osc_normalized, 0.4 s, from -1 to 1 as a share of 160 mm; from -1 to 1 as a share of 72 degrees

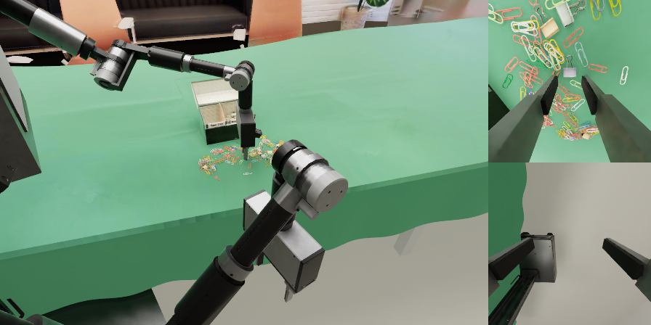R 385 -413 125, 0 2 -100, 2 -100 -2, 82. L 622 57 29, 0 0 -100, -44 -90 -1, 28. Camera 152 -666 680, 42 65 -63, 84 -54 1

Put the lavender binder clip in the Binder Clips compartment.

[0.000, 0.000, 0.000, 0.000, 0.000, 0.000, -1.00, 0.034, 0.015, -0.087, 0.001, -0.003, 0.017, 0.43]
